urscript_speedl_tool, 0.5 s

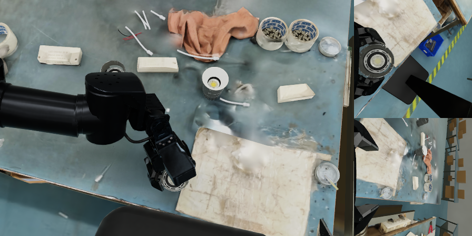R 361 658 51, -5 57 82, 100 0 6, 107. L 13 739 142, 23 87 -44, -89 1 -45, 70. Camera 847, 2 93 37, 100 -2 0

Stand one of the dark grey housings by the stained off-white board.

speedl(in_tool([0.000, 0.000, 0.000, 0.00, 0.00, 0.00]), a=5) # right
rq_move(0) # right
speedl(in_tool([-0.048, 0.057, 0.053, -0.16, -0.01, 0.26]), a=5) # left
rq_move(167) # left
